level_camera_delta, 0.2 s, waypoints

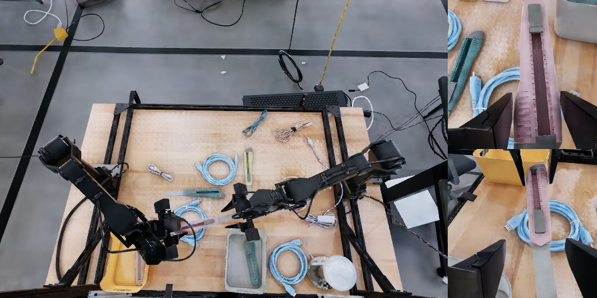R 12 886 155, -82 53 -20, -23 0 97, 47. L -130 916 134, 63 75 19, 24 4 -97, 35. Camera 1033, 0 91 41, 100 0 0

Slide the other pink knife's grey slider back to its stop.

R498501500500500500501 L500500500500500500465
